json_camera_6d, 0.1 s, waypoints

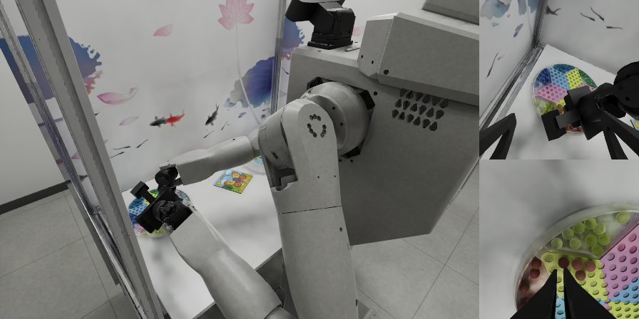R -285 235 1034, -13 85 51, -98 -20 9, 7. L -284 151 841, -60 1 80, 56 -71 43, 89. Camera 830, 0 -83 -56
{"right": {"position": [-0.285, 0.235, 1.034], "rotation": [-0.175, 0.485, -0.857, -0.976, -0.197, 0.088], "gripper": 0.007}, "left": {"position": [-0.284, 0.151, 0.841], "rotation": [-0.568, -0.709, -0.419, 0.560, -0.705, 0.435], "gripper": 0.089}}

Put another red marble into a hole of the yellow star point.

{"right": {"position": [-0.255, 0.218, 1.059], "rotation": [-0.160, 0.482, -0.862, -0.979, -0.186, 0.078], "gripper": 0.008}, "left": {"position": [-0.286, 0.151, 0.840], "rotation": [-0.565, -0.706, -0.427, 0.550, -0.708, 0.444], "gripper": 0.090}}
